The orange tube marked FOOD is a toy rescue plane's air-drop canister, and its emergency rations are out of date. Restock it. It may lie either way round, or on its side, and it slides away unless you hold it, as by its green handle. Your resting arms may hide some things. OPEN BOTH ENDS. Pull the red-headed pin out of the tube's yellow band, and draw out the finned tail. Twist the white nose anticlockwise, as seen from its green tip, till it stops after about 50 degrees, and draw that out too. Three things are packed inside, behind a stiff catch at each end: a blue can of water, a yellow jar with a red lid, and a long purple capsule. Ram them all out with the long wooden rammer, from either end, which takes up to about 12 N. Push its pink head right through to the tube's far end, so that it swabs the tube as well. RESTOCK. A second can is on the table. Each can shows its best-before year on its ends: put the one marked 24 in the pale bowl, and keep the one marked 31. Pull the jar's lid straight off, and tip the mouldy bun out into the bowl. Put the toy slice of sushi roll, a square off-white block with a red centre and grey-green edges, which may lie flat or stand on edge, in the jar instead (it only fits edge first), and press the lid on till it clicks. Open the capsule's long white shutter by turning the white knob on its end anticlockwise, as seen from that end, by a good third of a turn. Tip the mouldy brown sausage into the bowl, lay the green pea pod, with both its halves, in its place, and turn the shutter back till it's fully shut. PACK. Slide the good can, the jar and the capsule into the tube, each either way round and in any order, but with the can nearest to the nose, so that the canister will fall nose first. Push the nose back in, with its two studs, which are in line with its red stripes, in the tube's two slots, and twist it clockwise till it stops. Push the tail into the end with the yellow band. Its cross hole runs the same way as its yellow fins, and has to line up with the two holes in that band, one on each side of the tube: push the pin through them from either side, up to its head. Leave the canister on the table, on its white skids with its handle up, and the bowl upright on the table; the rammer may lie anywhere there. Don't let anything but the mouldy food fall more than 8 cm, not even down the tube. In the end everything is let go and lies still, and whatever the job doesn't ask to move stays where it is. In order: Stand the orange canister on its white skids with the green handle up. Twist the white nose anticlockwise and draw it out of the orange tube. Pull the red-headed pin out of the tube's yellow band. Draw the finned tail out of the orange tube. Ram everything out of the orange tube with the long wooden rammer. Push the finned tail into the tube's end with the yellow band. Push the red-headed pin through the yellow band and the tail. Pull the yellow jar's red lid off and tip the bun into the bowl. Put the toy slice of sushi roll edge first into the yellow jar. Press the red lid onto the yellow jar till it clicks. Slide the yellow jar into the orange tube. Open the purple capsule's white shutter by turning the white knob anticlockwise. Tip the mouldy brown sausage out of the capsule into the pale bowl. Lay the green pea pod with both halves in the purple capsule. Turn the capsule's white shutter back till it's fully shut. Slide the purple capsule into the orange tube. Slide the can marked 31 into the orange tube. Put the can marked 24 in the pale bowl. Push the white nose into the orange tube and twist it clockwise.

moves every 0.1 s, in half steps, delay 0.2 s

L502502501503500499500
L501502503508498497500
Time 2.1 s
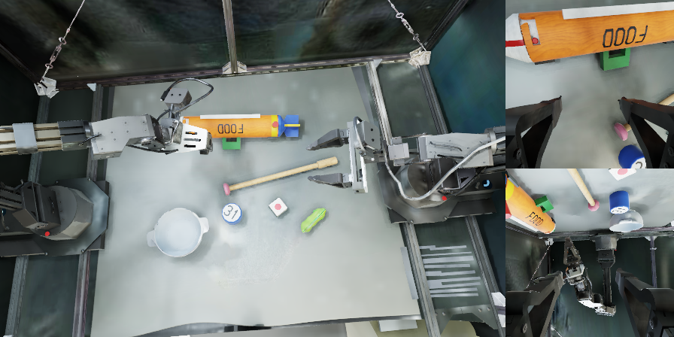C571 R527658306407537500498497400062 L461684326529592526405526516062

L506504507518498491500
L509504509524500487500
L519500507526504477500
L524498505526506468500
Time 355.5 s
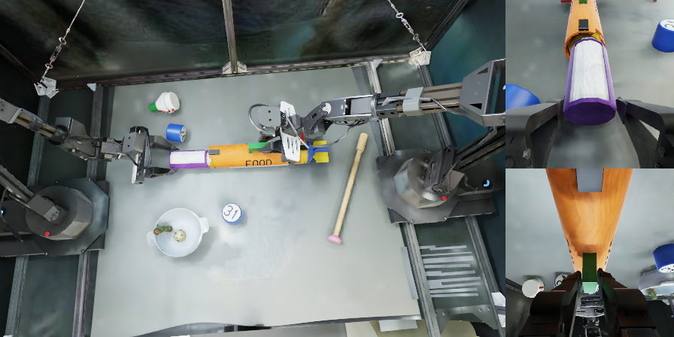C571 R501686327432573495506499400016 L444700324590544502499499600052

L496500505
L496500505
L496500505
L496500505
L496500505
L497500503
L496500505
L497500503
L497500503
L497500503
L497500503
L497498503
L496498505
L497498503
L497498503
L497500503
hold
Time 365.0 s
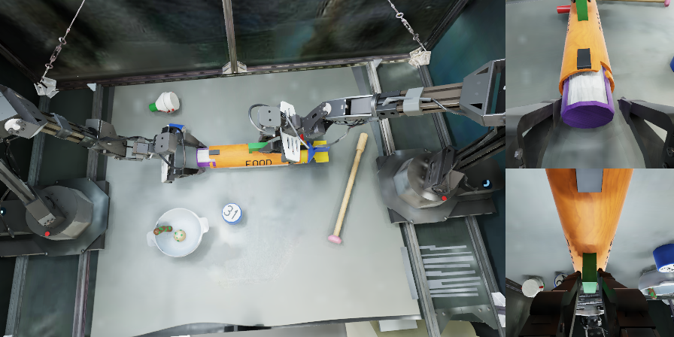C571 R501686327432573495506499400016 L464700325590544503499495600060

L472500498
L473500496497498501500
L471500495496498500500
L475500497496498500500
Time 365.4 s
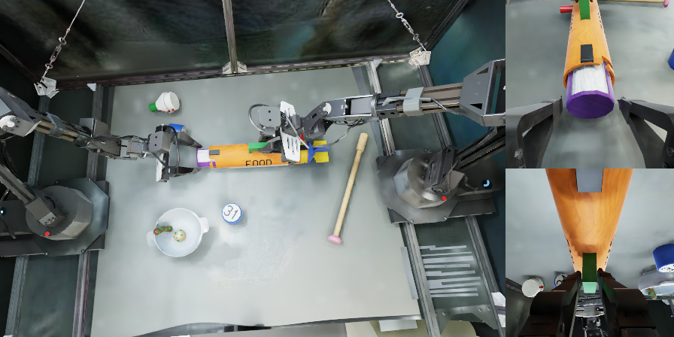C571 R501686327432573495506499400016 L459700325590544504498495600060

L476502495493498501500
L478502494495498502500
L480502495493496501500
L482502496490494502500
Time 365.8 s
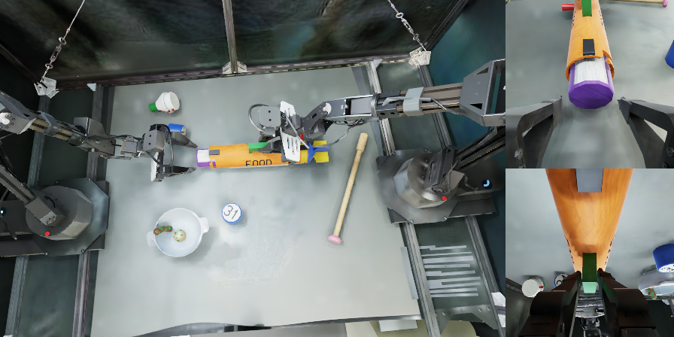C571 R501686327432573495506499400016 L456699326590544504497497600060

L485502493493496501500
L489504495
L492504494
L493504497
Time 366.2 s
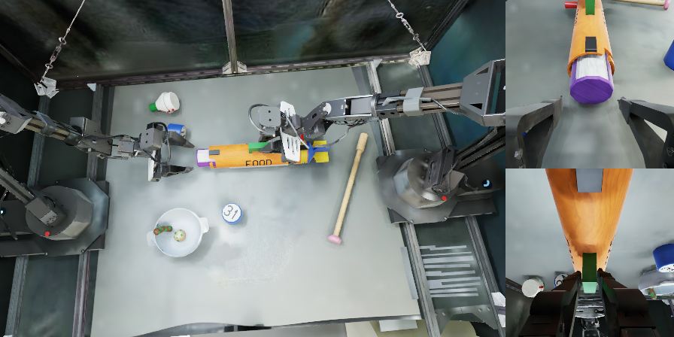C571 R501686327432573495506499400016 L455699325589545504495501600060

L492504494
L492504494
L492504494
L493504497
L493504497
L493504497
L494504495
L494504495
L495504496
L495504497
L494504495497500501460
L493504497497500501460
L495504497497500501460
L495504496499500502472
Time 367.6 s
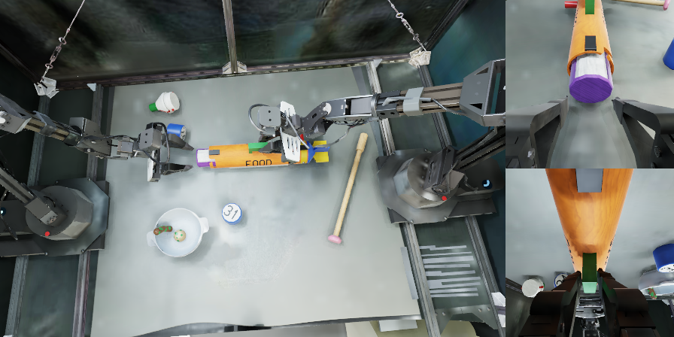C571 R501686327432573495506499400016 L454699325589545504495501600021

L495504496499500502485
L495504496
L495502496
L495502496
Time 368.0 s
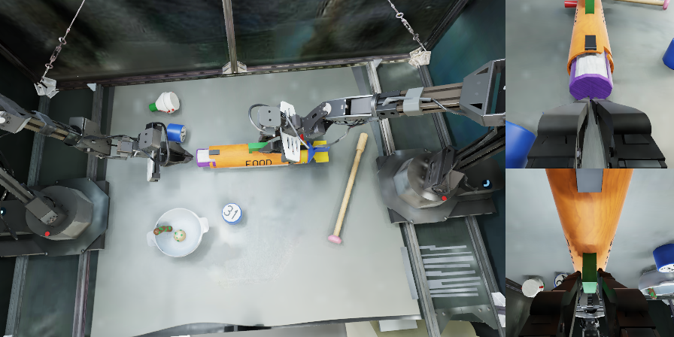C571 R501686327432573495506499400016 L454699325589545504495501600000

L497502497
L497504497
L497502497
L495502496
L496504494
L497502497
L503506497
L509508495
L526512497
L538514498
L549510499
L555508501
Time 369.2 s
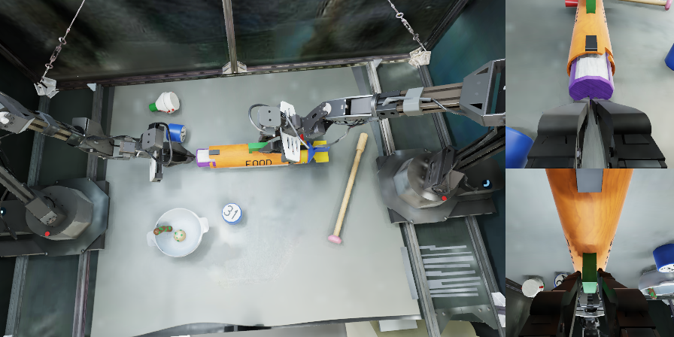C571 R501686327432573495506499400016 L458700325589545504494502600000

L555504501
L550504501
L543502502
L539502501
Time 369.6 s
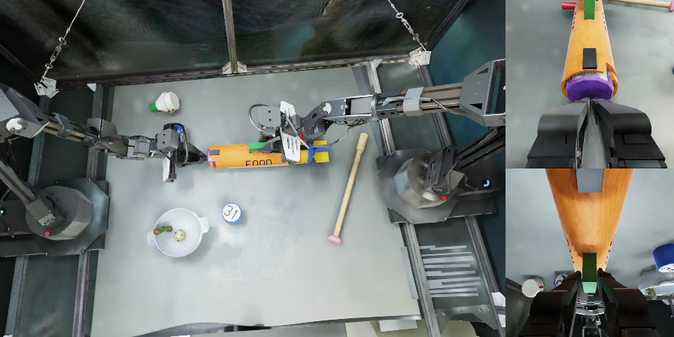C571 R501686327432573495506499400016 L467701326589545504495502600000

L530502501
L528498497
L512500497
L495500496
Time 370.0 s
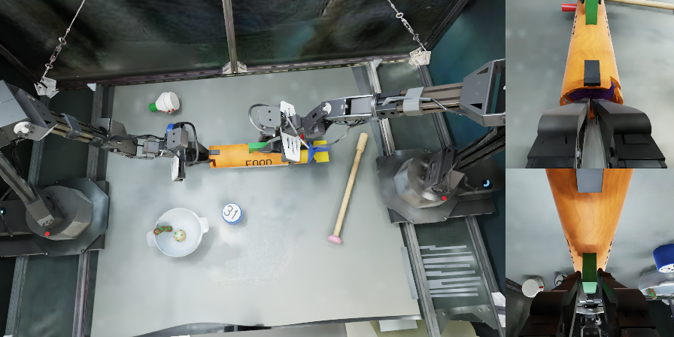C571 R501686327432573495506499400016 L471701326589545504494502600000

L479500497
L471502495
L467500500
L472496498
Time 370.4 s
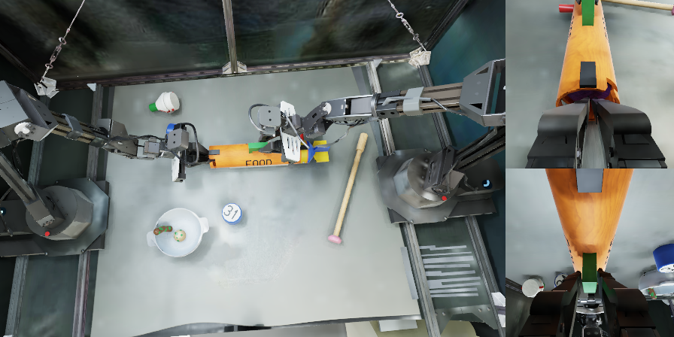C571 R501686327432573495506499400016 L469702326589546503495502600000

L475498497
L482498496
L483498499
L483496499
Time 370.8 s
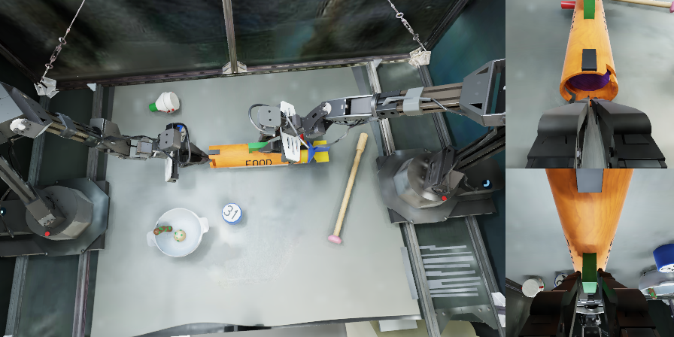C571 R501686327432573495506499400016 L465702325589545504495502600000

L481498498
L483498499
L488500497
L495498497
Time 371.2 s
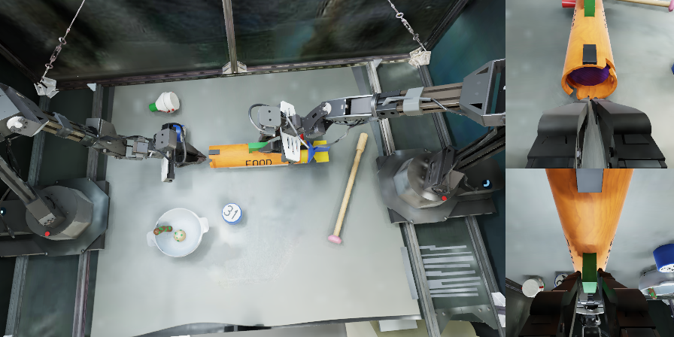C571 R501686327432573495506499400016 L463701326589545504495502600000

L495500497
L496498498
L496500498
L496500498
L496500498
L496500498
L496500498
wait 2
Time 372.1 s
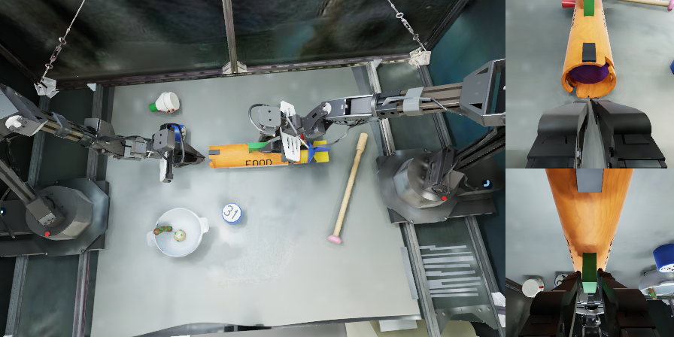C571 R501686327432573495506499400016 L462701325589545504495502600000

hold
L493494501502500501540
L489488499502500501540
L486482496509502504540
L485476493515504507531
L486474487524510511518
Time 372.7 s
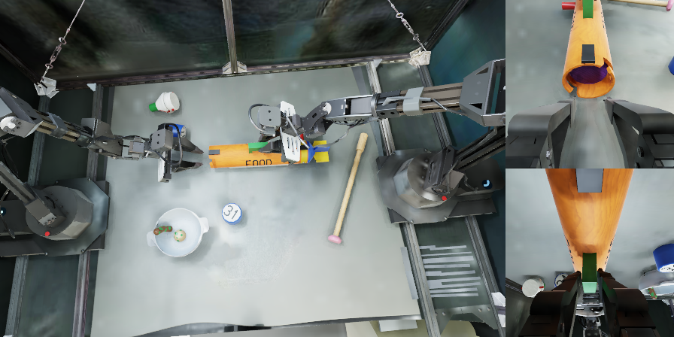C571 R501686327432573495506499400016 L461699325589545504495499600043

L489472482531512514507
L497472474534516516500
L502472472536518517500
L502476472536518517500
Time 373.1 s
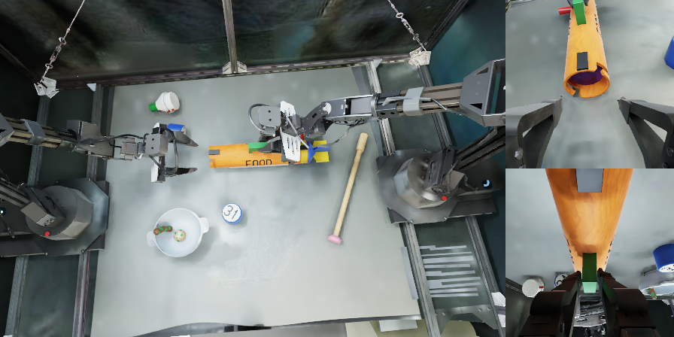C571 R501686327432573495506499400016 L458694323586551508502482598060

L505476471537520515500
L508478468536520517500
L512478466536520517500
L515478463534522518500
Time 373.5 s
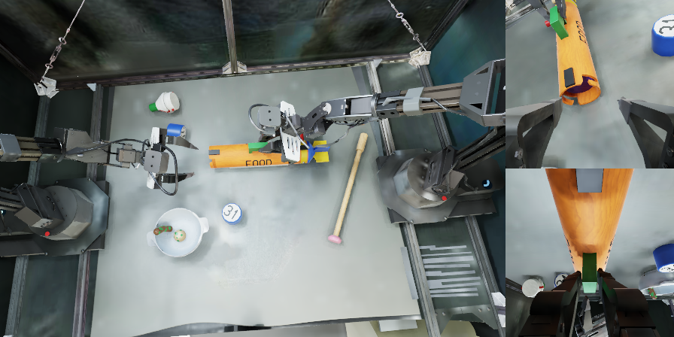C571 R501686327432573495506499400016 L459688317581558511519457588060

L520476465534522518500
L525474465534522516500
L528474464534522516500
L531474462532522517500
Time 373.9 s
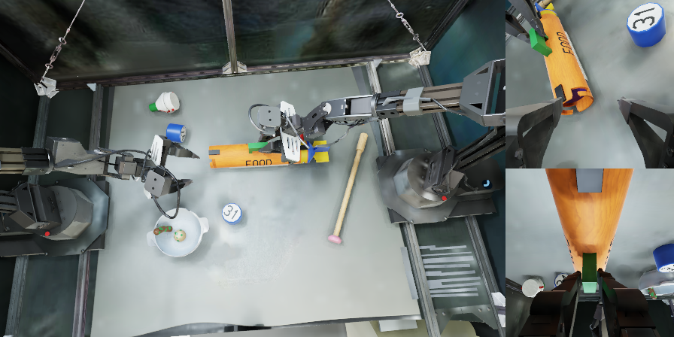C571 R501686327432573495506499400016 L460685311576563512535444575060

L532476460529522518500
L533476458528522520500
L534478456530524521500
L535480457531522523500
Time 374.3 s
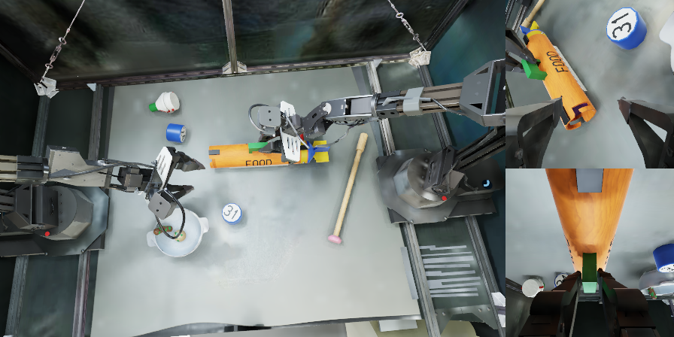C571 R501686327432573495506499400016 L464682304570570514552436557060

L538484456528522524500
L538488456528520526500
L536492455527518528500
L534496454528518531500
